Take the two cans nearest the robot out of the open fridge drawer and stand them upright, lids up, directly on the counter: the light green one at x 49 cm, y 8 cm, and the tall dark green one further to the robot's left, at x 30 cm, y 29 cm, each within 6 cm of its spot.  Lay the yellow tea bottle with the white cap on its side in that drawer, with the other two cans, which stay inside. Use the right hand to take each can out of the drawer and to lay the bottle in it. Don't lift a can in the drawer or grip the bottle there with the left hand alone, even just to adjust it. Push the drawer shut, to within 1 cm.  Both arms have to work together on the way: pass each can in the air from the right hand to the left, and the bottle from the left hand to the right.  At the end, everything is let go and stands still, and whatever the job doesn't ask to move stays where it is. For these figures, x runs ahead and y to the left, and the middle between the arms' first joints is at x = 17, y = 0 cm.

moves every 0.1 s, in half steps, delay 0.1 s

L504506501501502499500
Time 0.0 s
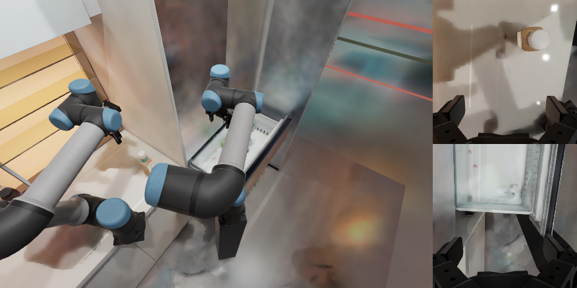C552 R502693432500600499585499448085 L377692407501600498586498449085

L517524506508504494500
L533550510515508490500
L548572511524514484500
L557584508527518481500
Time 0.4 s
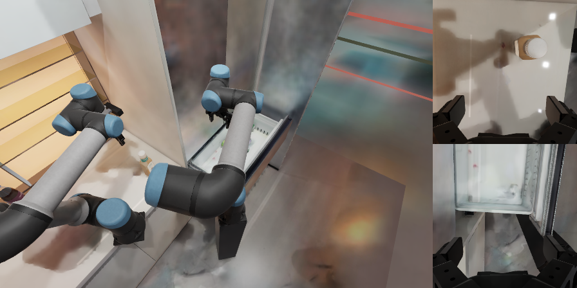C552 R502693432500600499585499448085 L381698409505600504584498446085

L561588501531520480500
L558584495528518480500
L551574488527518481500
L539558486520516486500
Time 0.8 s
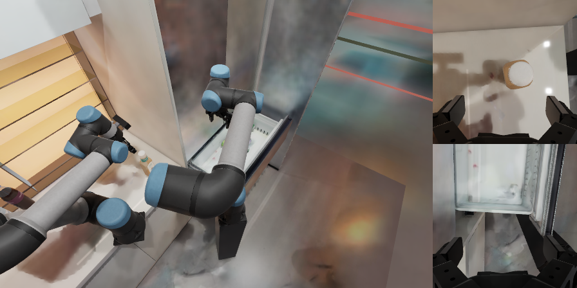C552 R502693432500600499585499448085 L391712410519596521577499436085

L525538486514510491500
L511518491506504497500
L504508496
L500504497
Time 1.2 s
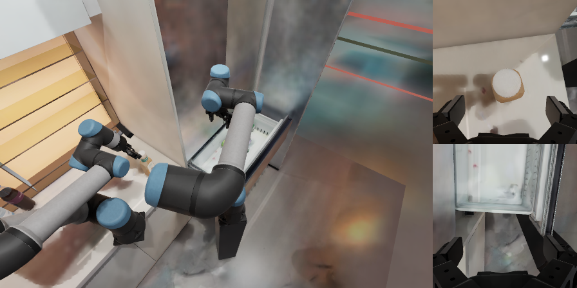C552 R502693432500600499585499448085 L396718408525593528574500432085

L500504497
L499504499
L499504499
L499504499
L500504497
L500504497
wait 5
L503510503
L511536514
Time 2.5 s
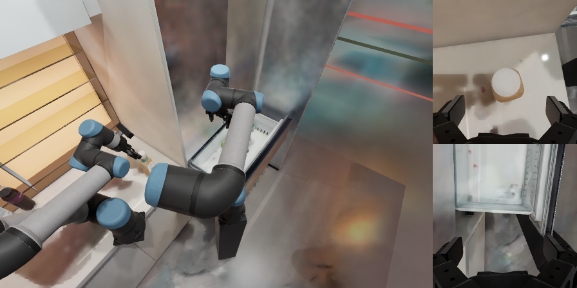C552 R502693432500600499585499448085 L396719408525593528573500432085

L520568525
L526588528
L521584521
L516560510
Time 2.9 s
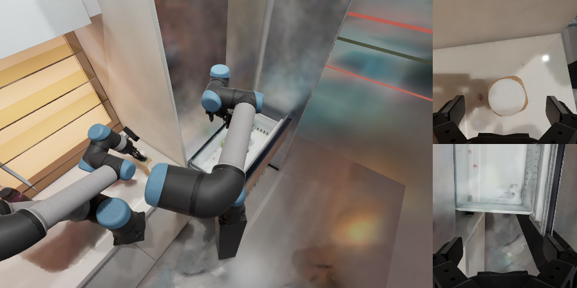C552 R502693432500600499585499448085 L399730412525593528573500432085

L506530503
L503508500
hold
hold
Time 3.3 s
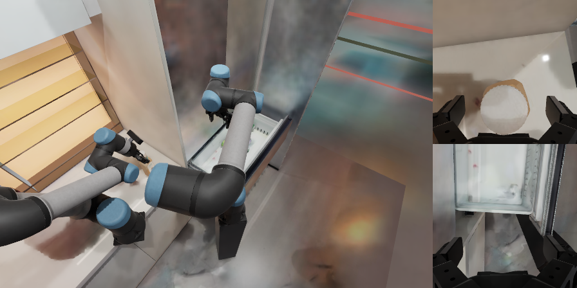C552 R502693432500600499585499448085 L401735413525593528573500432085

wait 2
L501502501500500500460
L501502501500500500460
L501502501500500500460
L500502500500500500460
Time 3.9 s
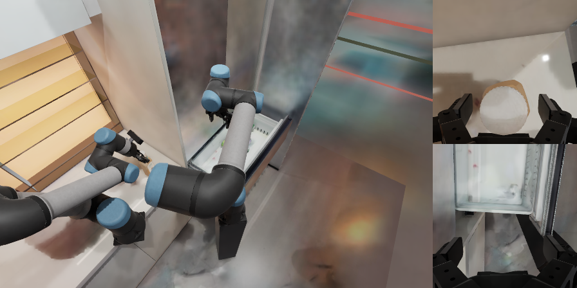C552 R502693432500600499585499448085 L401736413525593528573500432062

L500500500500500500460
L500500500500500500460
L499488499500500500463
L500476500500500500463
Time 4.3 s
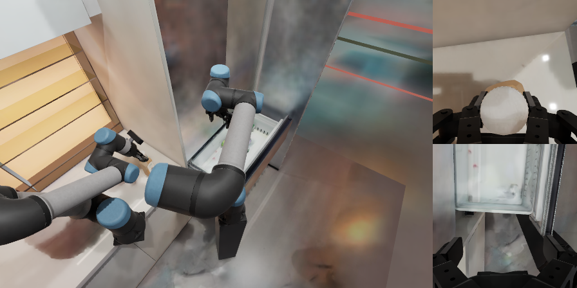C552 R502693432500600499585499448085 L401736413525593528573500432037

L500466500500500500463
L500464503
L500462503
L500462503
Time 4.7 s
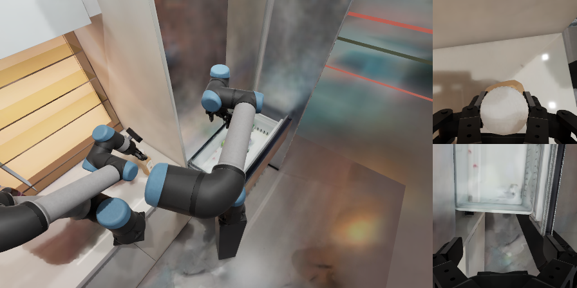C552 R502693432500600499585499448085 L401731412525593527573500432037

L500474503
L500484503
L500492503
L501494501
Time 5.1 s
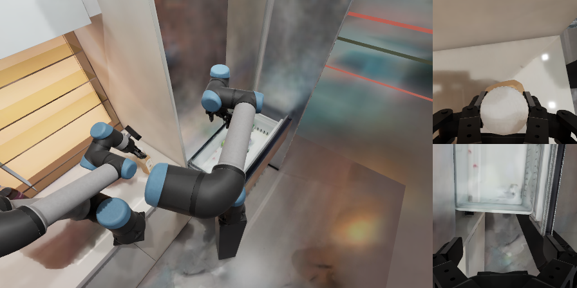C552 R502693432500600499585499448085 L400727412525593527573500432037

L503494503
L501494504
L500494503
L500494503
L501494501
L501496501
L501496501
L500496503
L500496503
L501496501
L501496501
L501496501
L500496503
L528474503503508494490
L595412498507526482490
L677330475512550465490
L724262429515570450490
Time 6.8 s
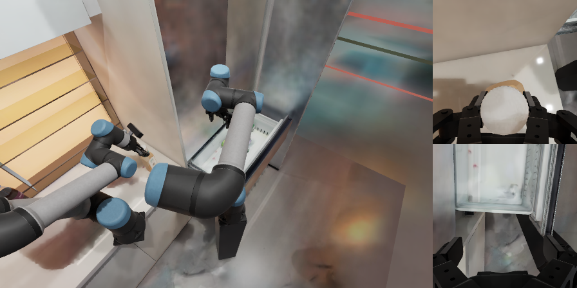C552 R502693432500600499585499448085 L410719412533591526567497426037

L652330437510550465490
L627326406508550466490
L600336390505546469490
L597326382507550467490
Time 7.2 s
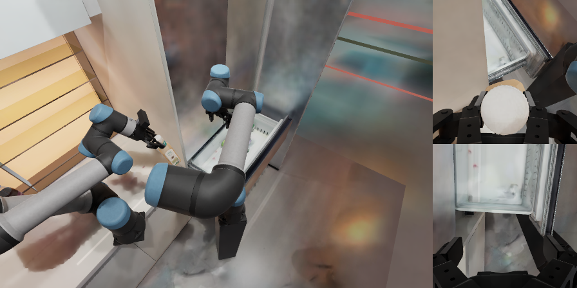C552 R502693432500600499585499448085 L439686399560578515536490407037

L539416437503524483490
L508474483501506496490
L500494497
L500494500
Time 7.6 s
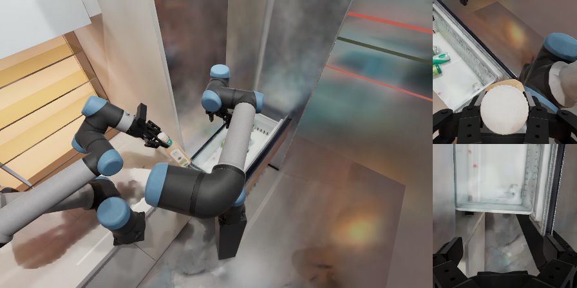C552 R502693432500600499585499448085 L448671387570572506520488403037

L500492500
L500492500
L501492499
L500492500
L500492500
L500492500
L501494499
L500494500
L500494500
L499494499
L501494499
L500494500
L500494500
L500494500
L501494499
L500494500
R499504496497500503500 L500494500
R493516482490502507500 L500494500
R484530462479506513500 L501494499
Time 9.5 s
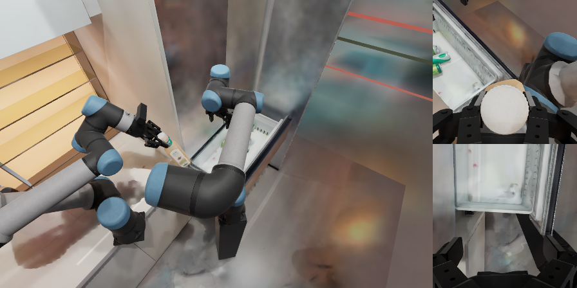C552 R502694432499600498585499448085 L448671387569572506520488403037

R473544442468510521500 L500494500
R464548425458514529500 L500494500
R454546413452518537500 L500496500
R444534403445522541500 L500496500
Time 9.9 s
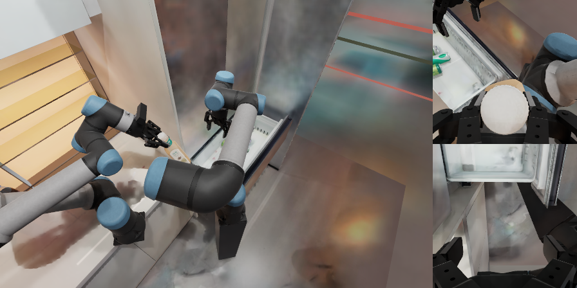C552 R497701421485596478582500443085 L448671387570572506520488403037

R434520402441526546500 L500496500
R427500403440530547500 L500496500
R423480413441532549500 L500496500
R423462427441536549500 L500496500
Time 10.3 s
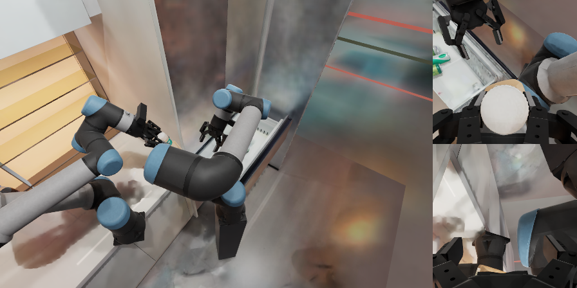C552 R485703403454574451571498430085 L448671387570572506520488403037

R427448445442536547500 L500496500
R435438464444536543500 L500496500
R446432481448534539500 L500496500
R456436493455530534500 L500496500
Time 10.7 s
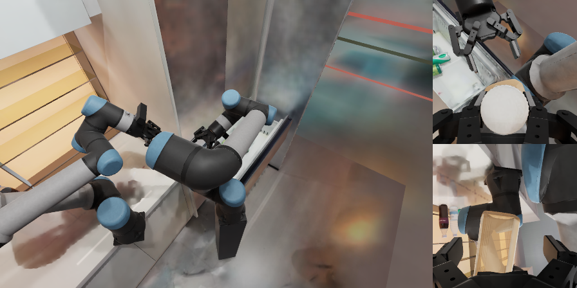C552 R472694393426537444556488418085 L448671387570572506520488403037

R467444502463526529500 L500496500
R477456506472520520500
R487472507483514511500
R496488504493506504500
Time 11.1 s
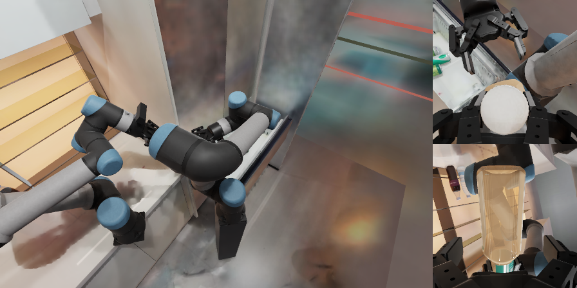C552 R466684393414512451546478414085 L448670387570571506520488403037

hold
hold
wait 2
R467510485501504501500
R412528450506512500500
